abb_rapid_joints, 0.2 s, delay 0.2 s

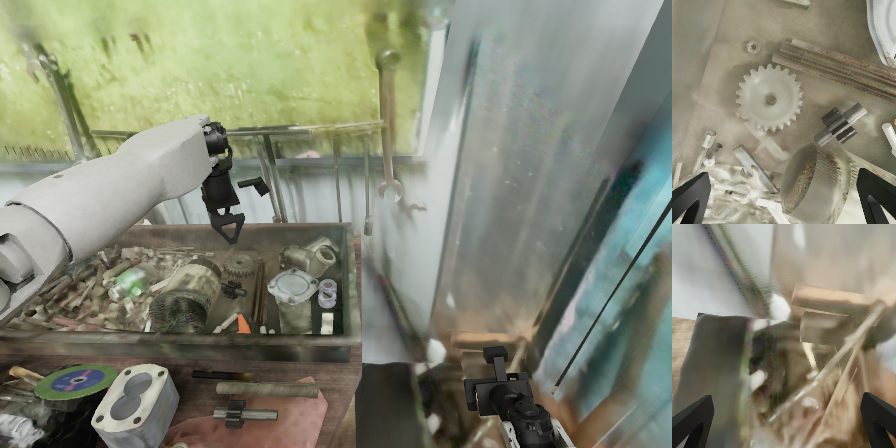R joints 5 -9 -1 97 1 -39 1, 607 -304 -166, 80 -9 -59, 1 -99 17, 89. L joints 85 38 -81 -57 -7 44 91, 775 304 147, 3 -2 -100, -90 -43 -2, 89. Torso joints -446. Base. Camera 149 60 567, 84 0 -54, 0 -100 1
T_ROB_R: MoveAbsJ [4.8,-9.4,-0.9,96.9,0.9,-38.9,0.8], vmax, fine, tool0;
T_ROB_R: g_MoveTo 89.3;
T_ROB_L: MoveAbsJ [85.3,38.4,-81.4,-57.2,-6.6,44.0,90.8], vmax, fine, tool0;
T_ROB_L: g_MoveTo 89.2;
Set_torso [-446.1];
Set_base [0.0,0.0,0.0];

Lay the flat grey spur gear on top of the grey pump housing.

T_ROB_L: MoveAbsJ [83.5,33.8,-85.5,-48.3,-1.3,46.1,85.1], vmax, fine, tool0;
T_ROB_L: g_MoveTo 89.0;
